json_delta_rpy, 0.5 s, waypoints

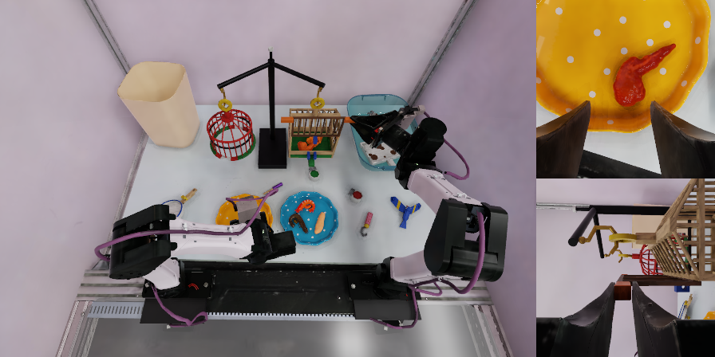R 403 -218 293, 78 63 2, 2 0 -100, 14. L 149 88 52, 67 21 -71, 29 -96 0, 54. Camera -123 9 849, 51 3 -86, 1 -100 -3

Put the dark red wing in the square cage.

{"right": {"position": {"x": -0.3, "y": 0.1, "z": -0.3}, "rotation": {"roll": 0.1, "pitch": 0.4, "yaw": -0.3}, "grip": 0.00}, "left": {"position": {"x": 16.0, "y": -3.8, "z": -20.0}, "rotation": {"roll": -0.3, "pitch": -1.0, "yaw": -0.9}}}
